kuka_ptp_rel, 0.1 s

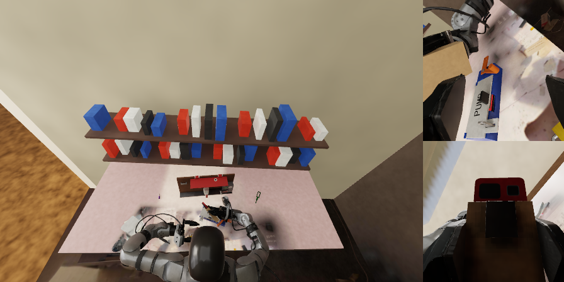R joints -41 -35 29 12 92 42 54, 263 15 145, 2 95 30, 54 25 -80, 54. L joints -42 93 -71 -11 -10 -62 -7, 166 74 102, 5 -98 -20, -71 10 -69, 71. Camera -69 12 1021, 70 1 -72, 4 -100 3

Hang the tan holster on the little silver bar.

R: PTP_REL {A1 0.23, A2 0.01, A3 -0.04, A4 -0.19, A5 0.00, A6 0.02, A7 0.04}
R: GRIP(41.6)
L: PTP_REL {A1 0.48, A2 -0.71, A3 -1.39, A4 -0.36, A5 -3.44, A6 0.40, A7 -1.07}
L: GRIP(71.7)
